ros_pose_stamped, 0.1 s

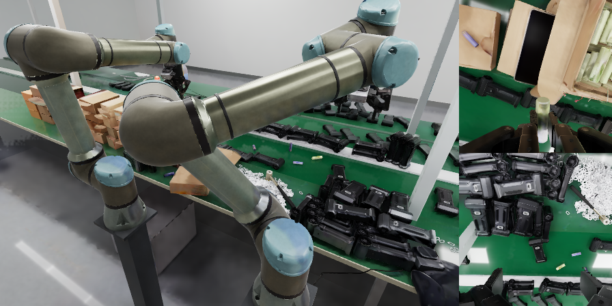R 374 -353 426, 48 2 -88, -3 100 1, 88. L 507 433 315, 25 7 -97, -28 96 -1, 15. Camera -440 -410 710, 75 45 -49, 51 -86 0
right_pose: {position: {x: 0.3743, y: -0.3525, z: 0.4259}, orientation: {x: -0.013, y: 0.969, z: 0.006, w: 0.247}}
right_gripper: {position: 0.0876}
left_pose: {position: {x: 0.5074, y: 0.4335, z: 0.3152}, orientation: {x: -0.141, y: 0.982, z: 0.016, w: 0.127}}
left_gripper: {position: 0.0146}

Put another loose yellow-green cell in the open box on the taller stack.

left_pose: {position: {x: 0.4651, y: 0.5013, z: 0.3137}, orientation: {x: -0.072, y: 0.989, z: 0.007, w: 0.127}}
left_gripper: {position: 0.0000}
